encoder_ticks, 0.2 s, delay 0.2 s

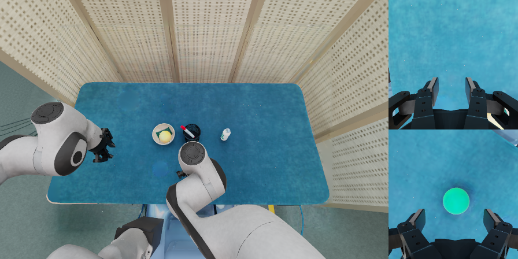R joints 21 1 16 -148 0 149 136, 352 24 120, 0 0 -100, -60 80 0, 76. L joints -16 -23 34 -151 17 129 -137, 373 371 214, -3 0 -100, 99 12 -3, 36. Camera 249 7 894, 36 4 -93, 13 -99 1
2292,2061,2233,367,2043,3742,3596,76,1863,1786,2437,326,2243,3514,488,36

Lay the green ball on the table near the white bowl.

2302,2189,2215,405,1966,3824,3655,76,1863,1786,2437,326,2243,3514,488,36
